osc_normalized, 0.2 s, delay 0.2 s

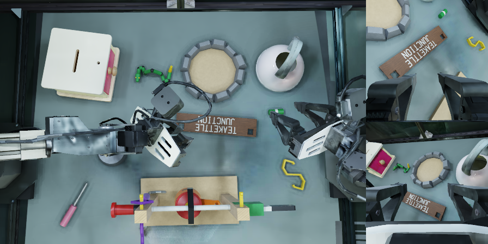R 104 -222 200, 64 52 -57, 34 -85 -40, 62. L 61 -10 118, 11 -66 -75, -68 -60 43, 30. Camera 2 -8 858, 12 0 -99, -1 -100 0

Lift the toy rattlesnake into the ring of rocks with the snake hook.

[0.000, 0.000, 0.000, 0.000, 0.000, 0.000, -1.00, -0.059, 0.057, 0.060, 0.135, 0.185, 0.067, 0.03]
